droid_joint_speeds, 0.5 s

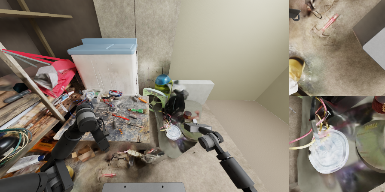R joints 112 -90 74 77 -9 -52 -157, 628 -392 73, 75 1 -66, -3 -100 -4, 86. L joints -114 -97 134 -112 -15 133 -8, 420 248 163, 1 0 -100, -72 -69 -1, 86. Torso joints 308. Base. Head 0 37. Camera 147 -1 754, 79 -1 -62, -1 -100 0

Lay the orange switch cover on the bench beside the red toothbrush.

[0.00, 0.00, 0.00, 0.00, 0.00, 0.00, 0.00, 0.00, 0.00, 0.00, 0.00, 0.00, 0.00, 0.00, 0.00, 0.00, 0.000, 0.050, 0.001, -0.044, 0.00, 0.00]
